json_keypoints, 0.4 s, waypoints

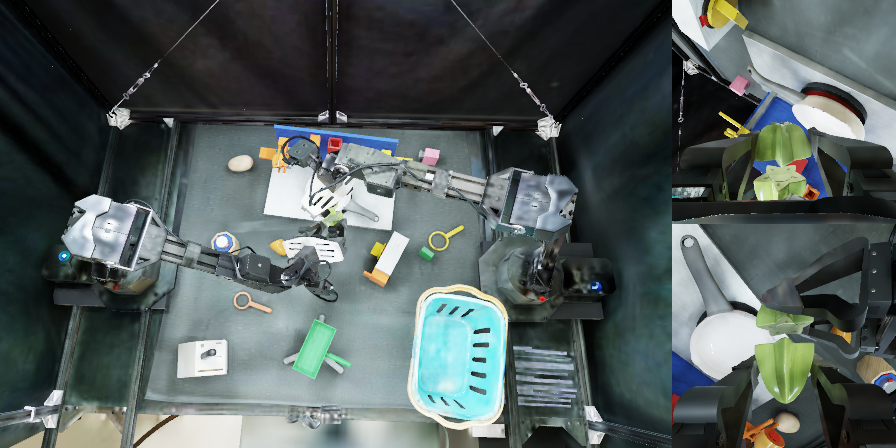R 130 6 155, -2 19 -98, -76 64 14, 38. L 103 -13 115, 71 -47 -53, 14 83 -54, 44. Camera -192 -20 1043, 30 0 -95, 3 -100 1
{"right": {"points": [133.0, -16.7, 272.3, 152.3, -12.3, 150.4, 108.1, 25.1, 158.8]}, "left": {"points": [18.4, 42.9, 178.6, 107.6, 13.3, 97.4, 98.7, -39.6, 132.1]}}

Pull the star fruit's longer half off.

{"right": {"points": [158.1, -126.1, 306.4, 155.6, -110.9, 187.0, 143.8, -95.2, 190.9]}, "left": {"points": [41.3, 61.2, 206.7, 116.2, 16.9, 123.3, 123.3, 5.6, 138.2]}}
